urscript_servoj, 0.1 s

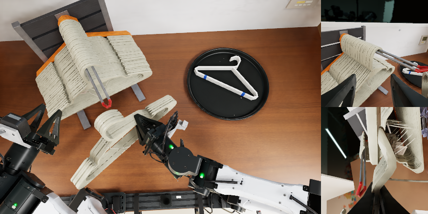R joints 68 68 37 29 29 117, 224 73 307, 78 62 -2, -29 34 -90, 7. L joints 56 41 54 -30 78 12, 223 280 395, 92 -39 -6, -39 -92 7, 46. Camera 24 13 900, 36 -1 -93, -5 -100 -1
servoj([1.1786, 1.1782, 0.6486, 0.5127, 0.5010, 2.0359]) # right
rq_move(236) # right
servoj([0.9800, 0.7242, 0.9495, -0.5174, 1.3656, 0.2134]) # left
rq_move(131) # left

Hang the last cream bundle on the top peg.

servoj([1.1629, 1.1797, 0.6656, 0.4909, 0.4950, 2.0330]) # right
rq_move(255) # right
